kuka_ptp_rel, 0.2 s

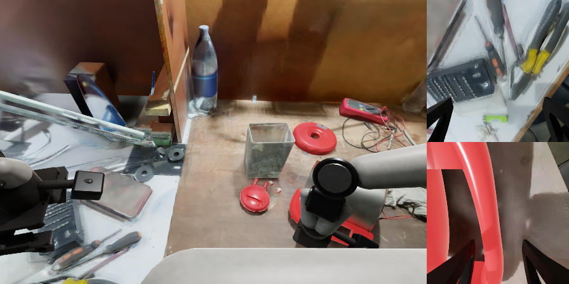R joints -65 53 -101 -124 -87 -59 -61, 273 -193 22, 22 -34 -91, -78 50 -37, 47. L joints -106 111 -115 -134 -6 30 -68, 226 349 181, -1 5 -100, -97 -26 0, 89. Torso joints 640. Base. Camera 66 61 557, 70 0 -72, 0 -100 0

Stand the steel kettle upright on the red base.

R: PTP_REL {A1 0.39, A2 -0.12, A3 0.00, A4 0.38, A5 -0.59, A6 0.15, A7 0.31}
R: GRIP(46.1)
L: GRIP(90.0)
